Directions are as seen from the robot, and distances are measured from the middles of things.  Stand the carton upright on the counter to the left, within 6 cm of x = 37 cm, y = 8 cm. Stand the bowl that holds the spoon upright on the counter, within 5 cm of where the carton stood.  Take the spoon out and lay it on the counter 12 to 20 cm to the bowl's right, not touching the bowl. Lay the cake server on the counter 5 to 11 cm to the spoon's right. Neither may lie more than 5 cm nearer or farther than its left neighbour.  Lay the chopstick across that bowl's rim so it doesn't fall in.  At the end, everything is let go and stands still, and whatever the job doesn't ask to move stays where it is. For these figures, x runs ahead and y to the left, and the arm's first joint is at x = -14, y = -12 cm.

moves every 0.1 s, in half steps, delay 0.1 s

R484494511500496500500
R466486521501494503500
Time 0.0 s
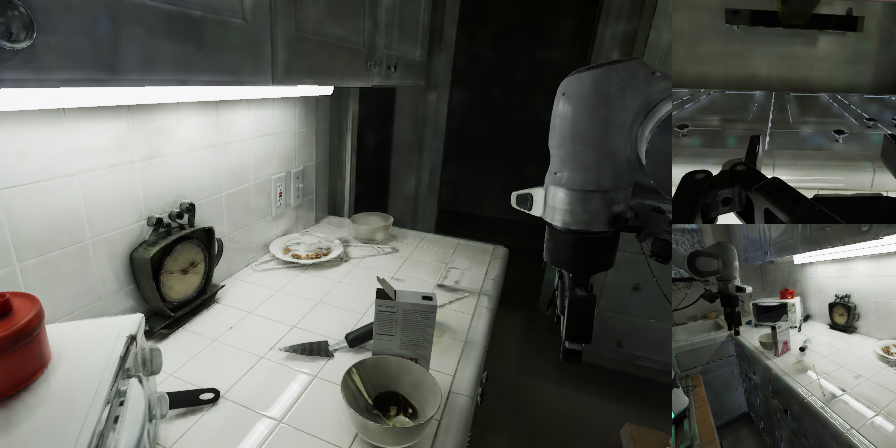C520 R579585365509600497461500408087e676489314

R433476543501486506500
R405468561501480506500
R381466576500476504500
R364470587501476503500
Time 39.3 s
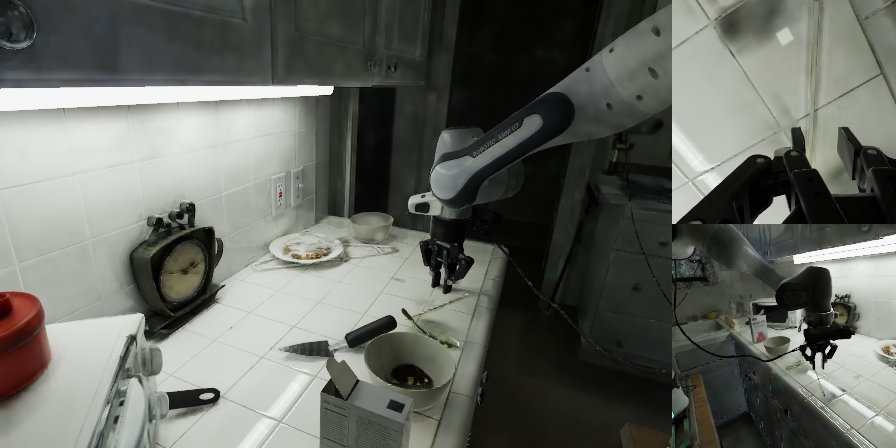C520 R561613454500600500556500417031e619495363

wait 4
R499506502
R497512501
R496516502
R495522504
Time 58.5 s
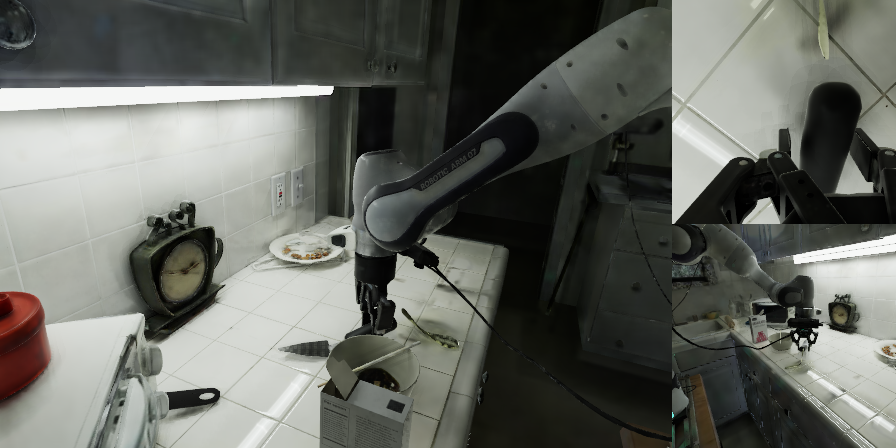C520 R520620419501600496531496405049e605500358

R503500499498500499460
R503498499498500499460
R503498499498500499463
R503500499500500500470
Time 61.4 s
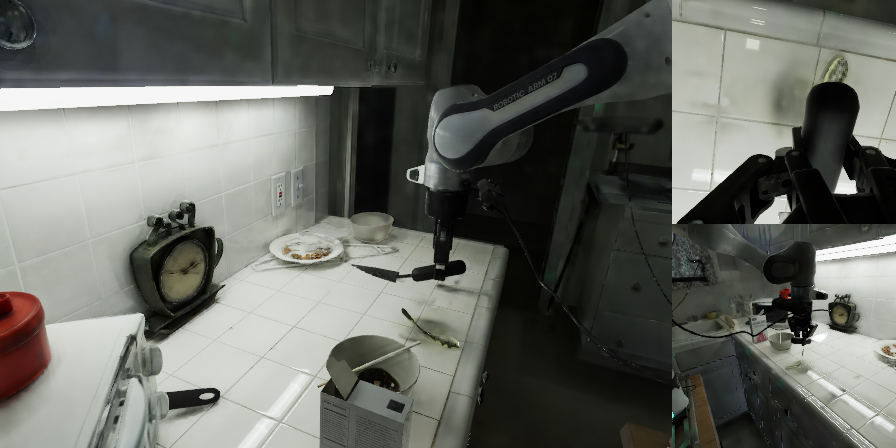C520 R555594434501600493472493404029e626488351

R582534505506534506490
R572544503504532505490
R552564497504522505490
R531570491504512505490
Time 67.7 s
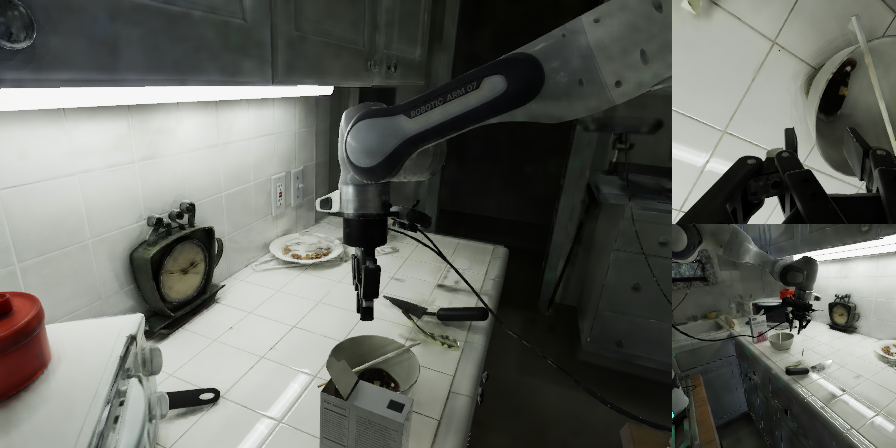C520 R515599404503596474512474404040e607498356

R503498499
R504498498
R506498499
R504498500
R504498500
R504498500
R504498500
R504498500
R506498499
R506498499
R506500499
R506500499
R504500498
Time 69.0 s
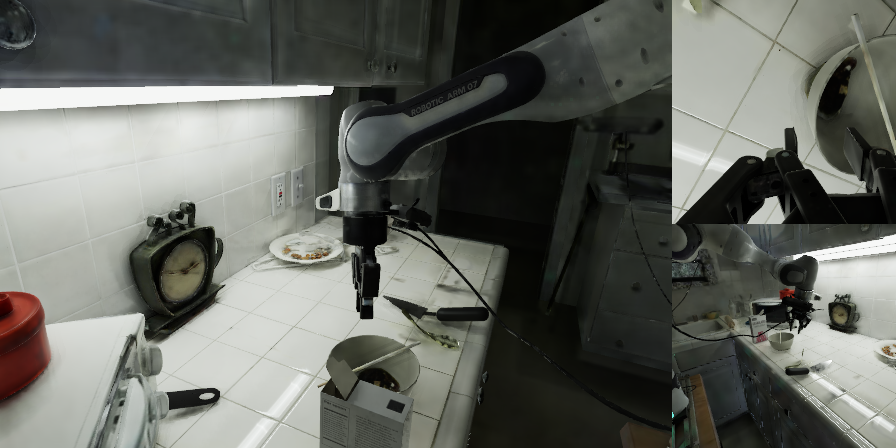C520 R515599404503597474511474404040e607498356

hold
hold
hold
hold
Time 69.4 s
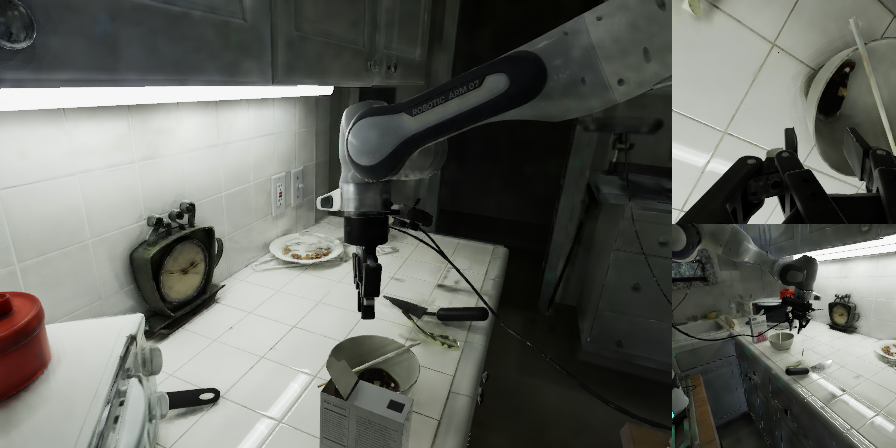C520 R516599404504597474511474404040e607497356

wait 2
R500520496
R503538492
R502562485
R499580483
R496578483
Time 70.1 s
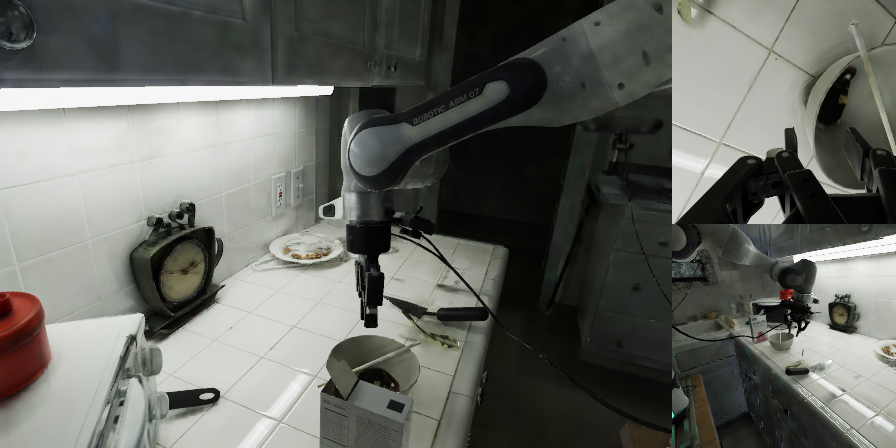C520 R517603402504596474511474404040e607497356

R494570487
R489548495
R486530500
R483516504
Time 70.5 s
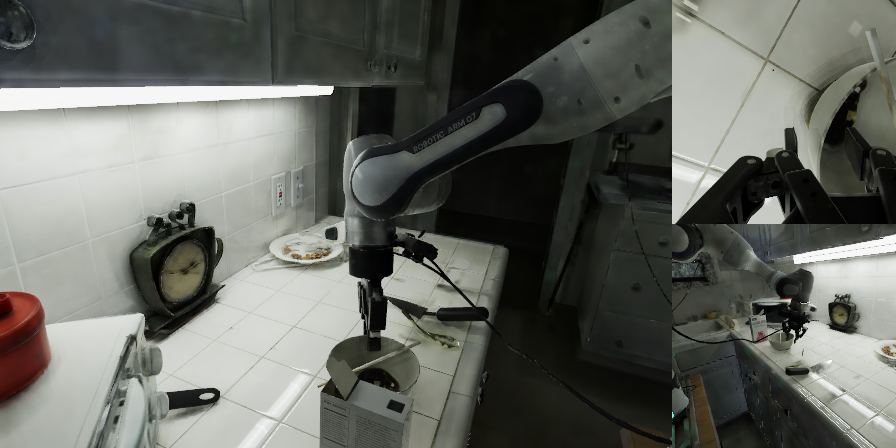C520 R519612400505596474511474404040e606498356

R483512504
R483512504
R485512505
R486510503
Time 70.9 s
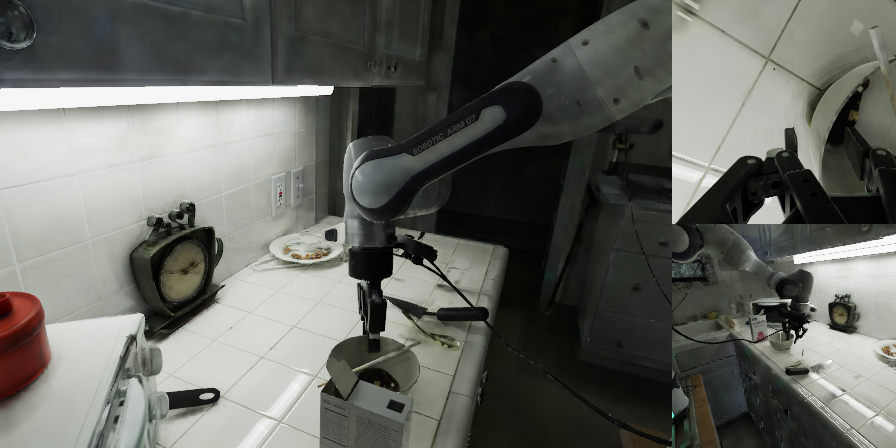C520 R518612400504597475511474404040e606498356

R489510502
R491506504
R493502503
R495498504
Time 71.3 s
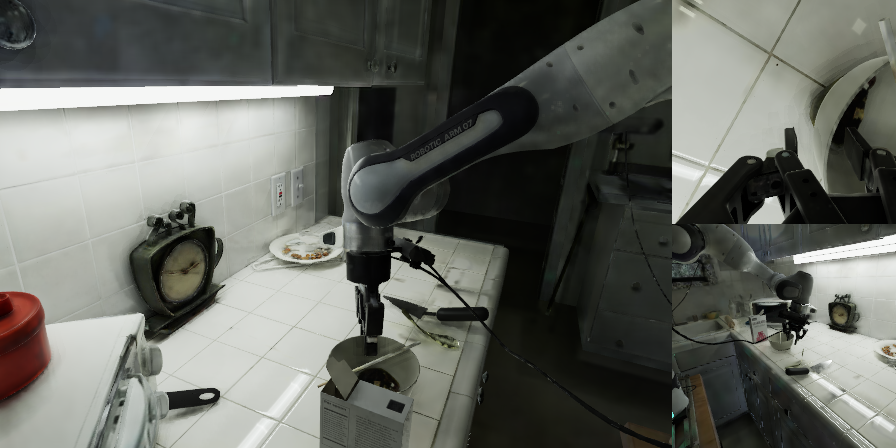C520 R517614400504597475511475404040e605499356

R495496504
R496496502
hold
hold
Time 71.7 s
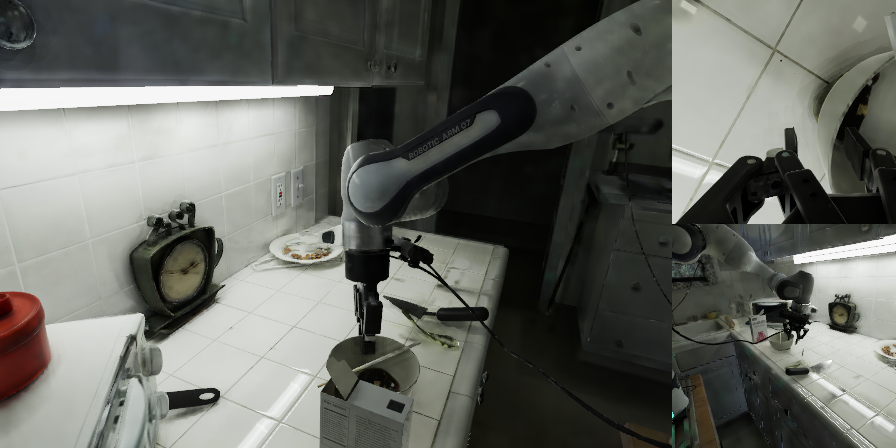C520 R516614401503597475511475404040e605499357

R502500497
R504500498
R504498498
R504498498
R504498498
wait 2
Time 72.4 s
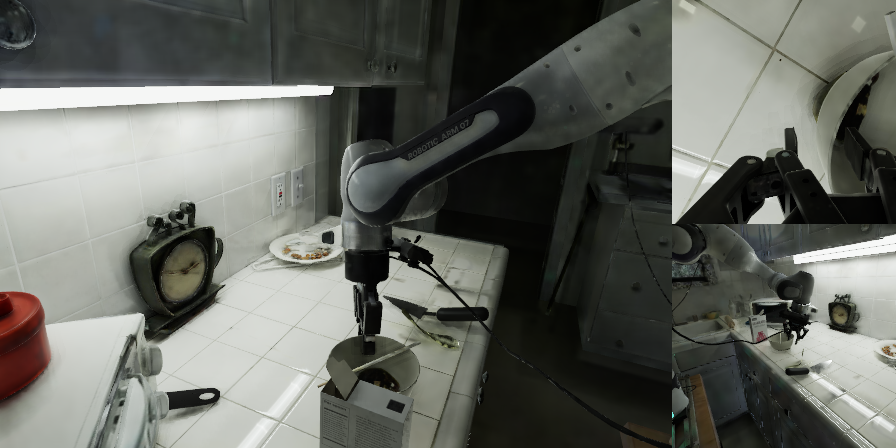C520 R516614400503597475511474404040e605499357

hold
hold
R500498500500500500460
R500498500500500500460
R500498500500500500462
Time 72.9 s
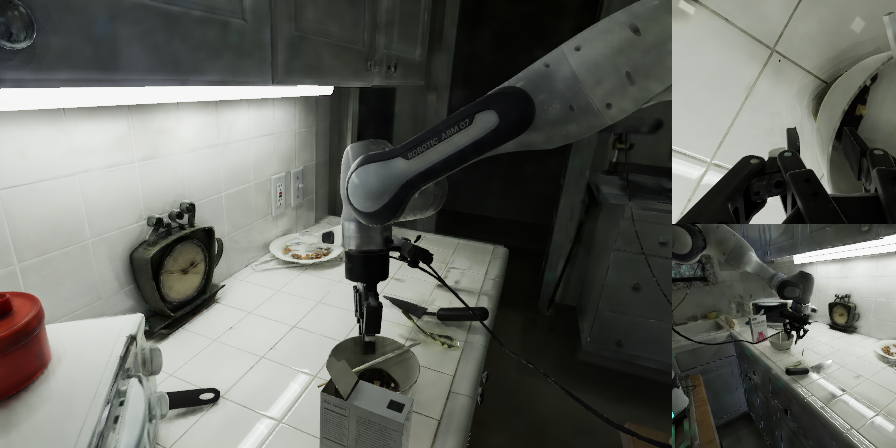C520 R516614400504597474511474404033e605499357

R500500500500500500471
R503500499500500500481
R502500501500500500490
R500500500500500500493
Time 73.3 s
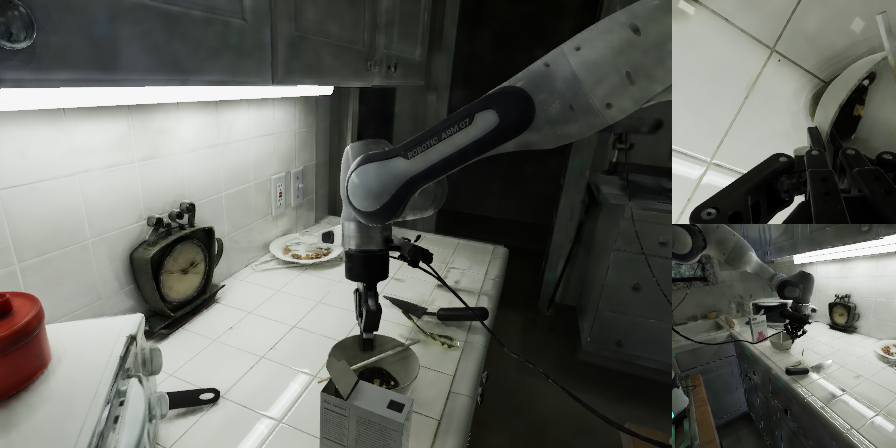C520 R516614400504597474511474404007e605499357

R500500500500500500493
R500500500500500500493
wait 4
R503482499
R503464499
R519454507
R534448514
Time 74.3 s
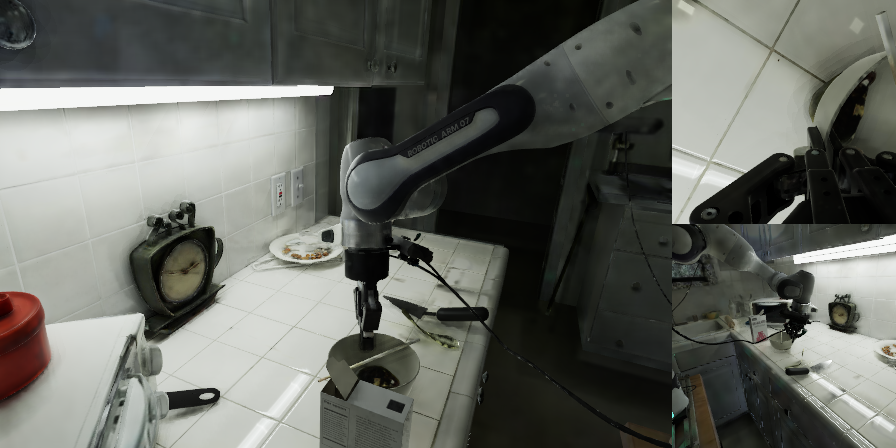C520 R516612400504596474511474404007e605499357

R553458521
R562472525
R556486516
R551502509
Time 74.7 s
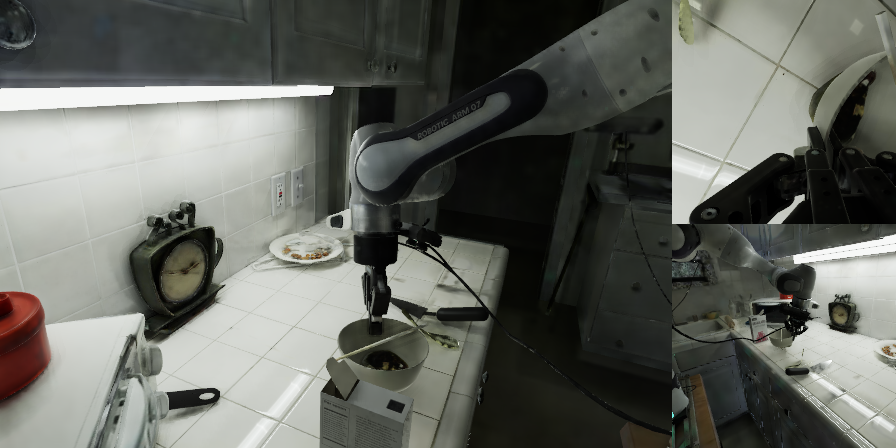C520 R521607404504597474511474404007e608497356

R541512502
R535516501
R529516502
R523510505
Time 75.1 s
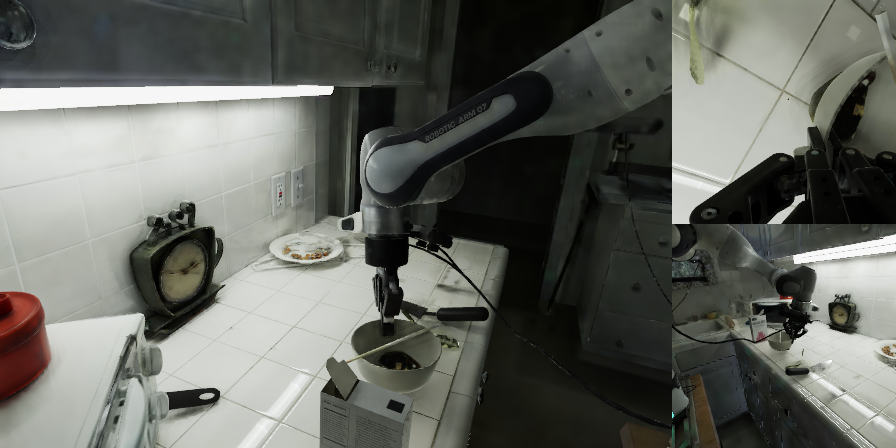C520 R526609405505596473511472405007e610496356

R517510503
R512512503
R509510501
R508512503
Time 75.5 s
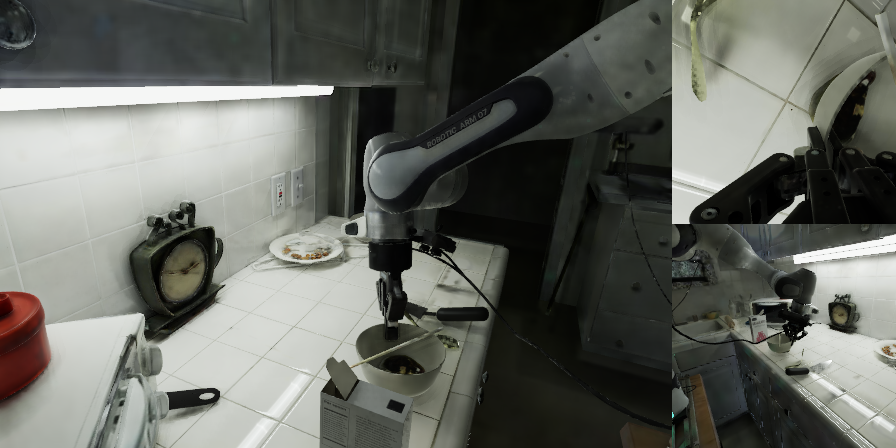C520 R528611405505596473511472405007e610496356

R506514502
R505510503504500505519
R505508503502500504519
R503504502502500504519
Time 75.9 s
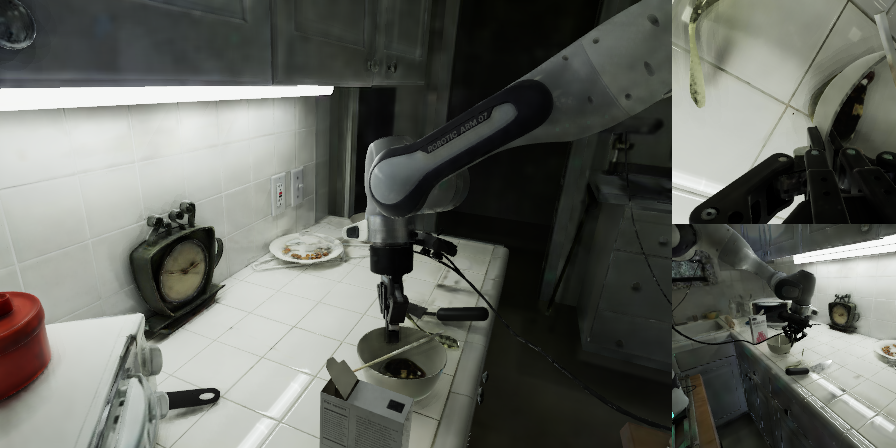C520 R528613405505596473511473404007e610496356

R503504502502500504510
R503504502
R503504502
R503502502
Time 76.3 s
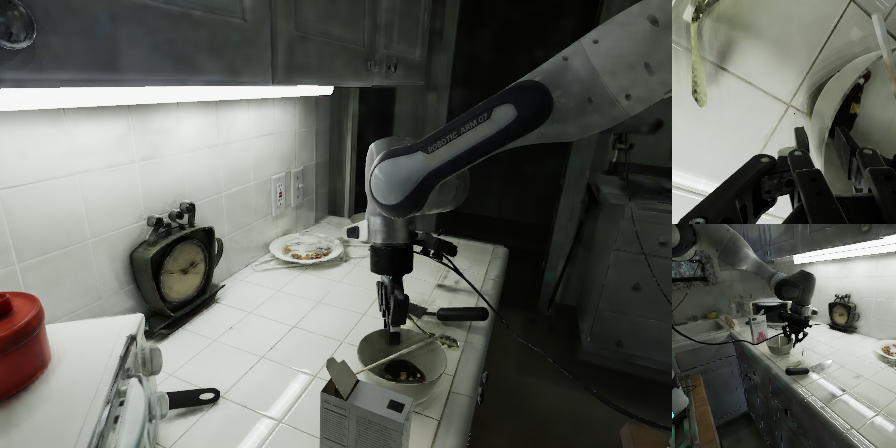C520 R528613406505596474512473404026e610496356

hold
R502498497
R500496496
R500496496
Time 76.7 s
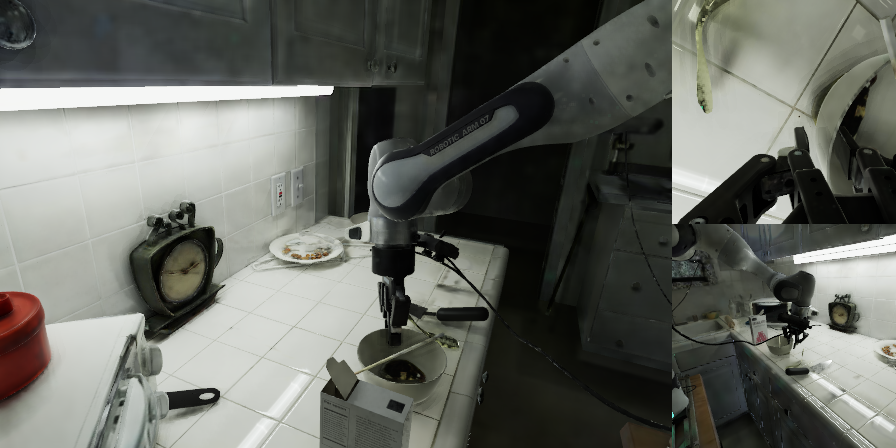C520 R529614406504597474512474404026e610496356

R499498497
hold
hold
hold
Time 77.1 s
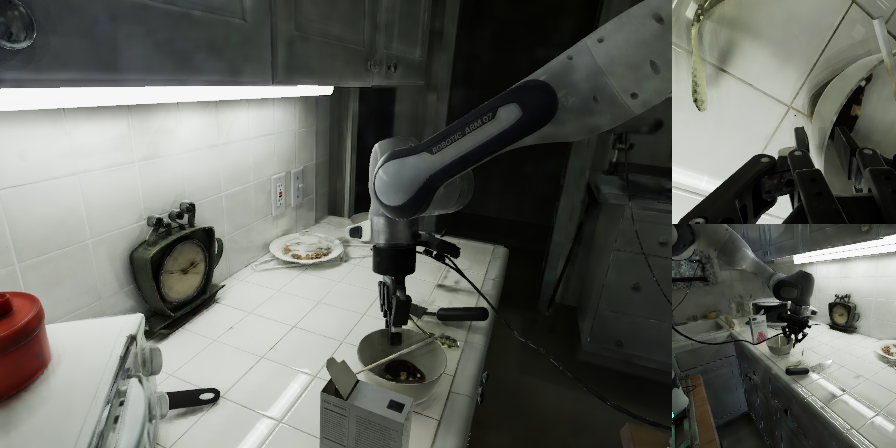C520 R529613406503597474512474404026e611495356

hold
R498480506
R497458512
R499416521503504499505
R503382528506504499505
R521366523517514496530
R541364517529524495526
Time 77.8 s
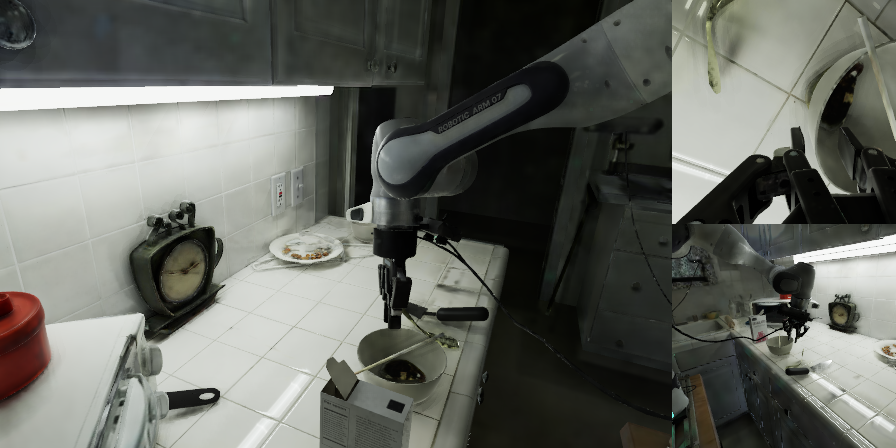C520 R528603408500597476512476404033e614493354

R557382508535530494540
R564400496538530493535
R557428491532526494536
R548452492528522494527
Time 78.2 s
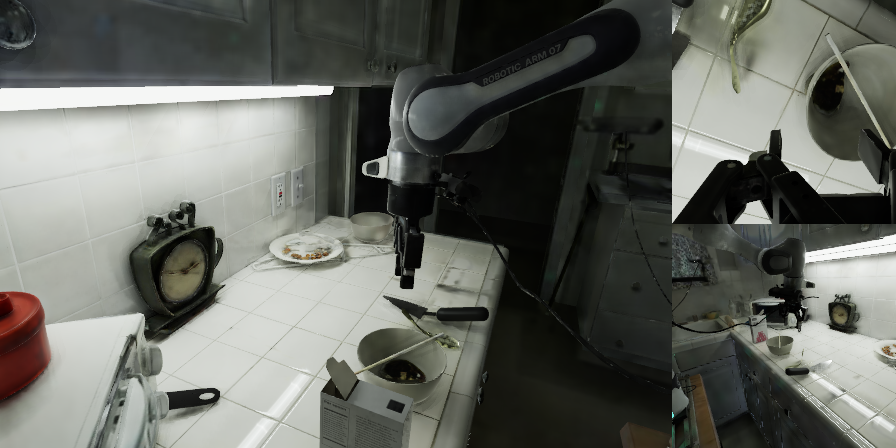C520 R532586410498599488501488401060e624487347

R533476497518514495519
R521494501512510496510
R510502506508506495500
R506504509508504495500
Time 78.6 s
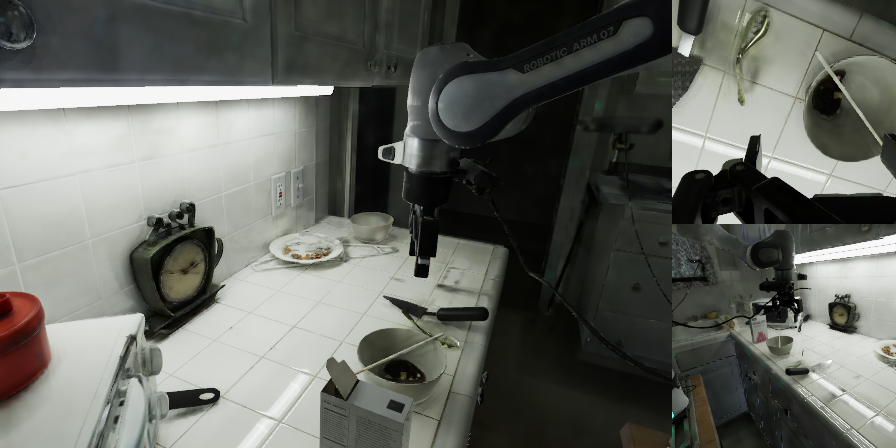C520 R537580408498600497493497400087e631484340

R505504510508504495500
R505502510508504495500
R503500507505502496500
R502498504
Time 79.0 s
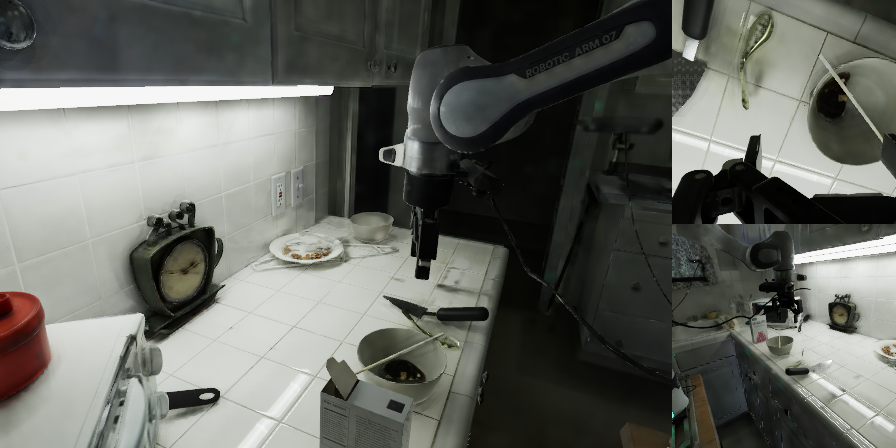C520 R538580409499600499492499400087e632484340

hold
hold
hold
hold
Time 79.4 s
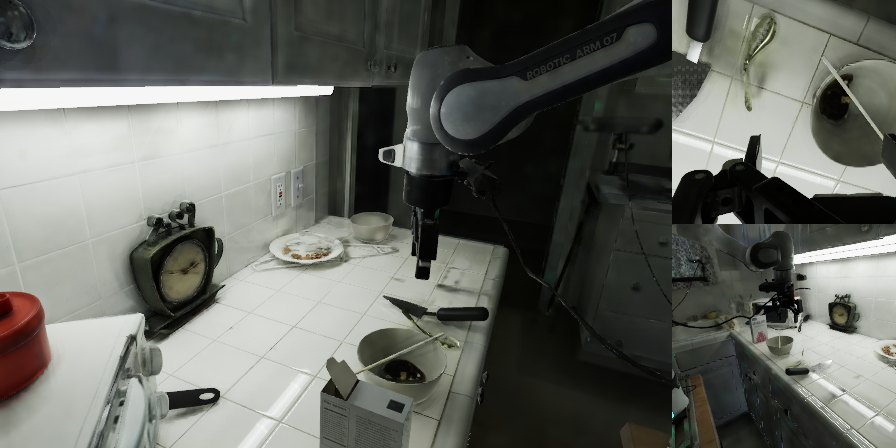C520 R538580409500600500491500400087e632484340

hold
hold
hold
hold
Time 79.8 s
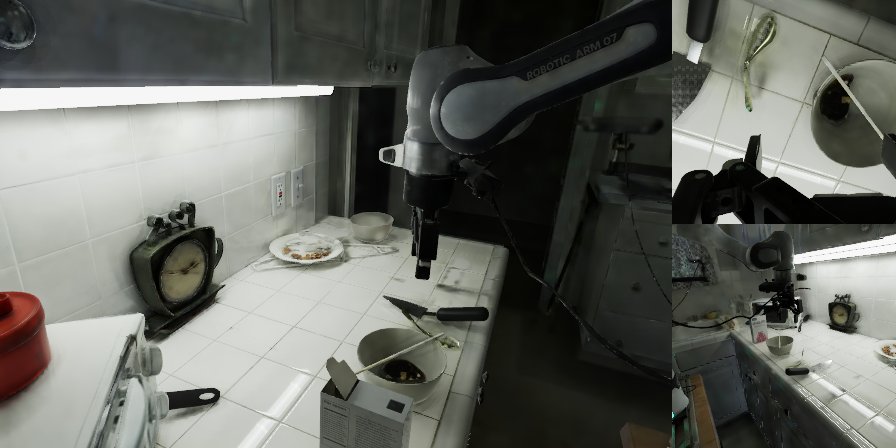C520 R538580409500600500491500400087e632484340

hold
hold
hold
hold
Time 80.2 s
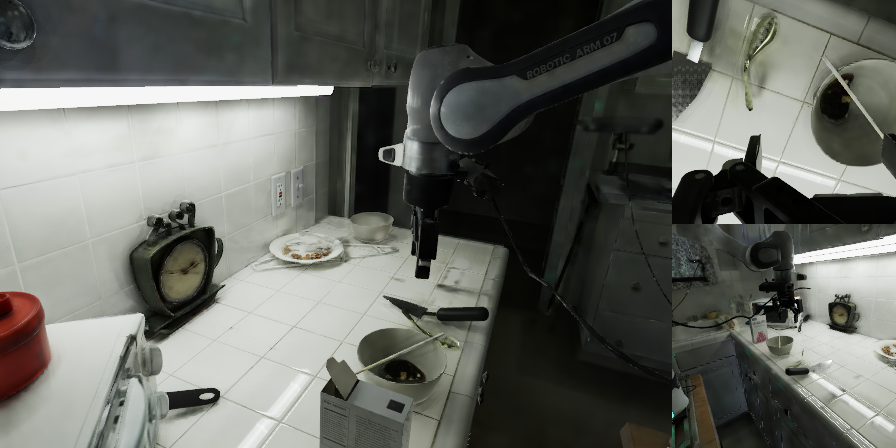C520 R538580410500600500491500400087e632484340

hold
hold
hold
hold
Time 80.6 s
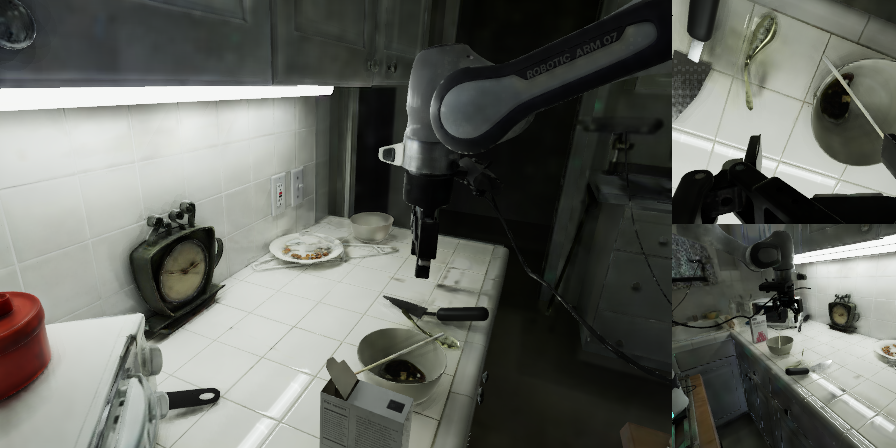C520 R538580410500600500491500400087e632484340

done
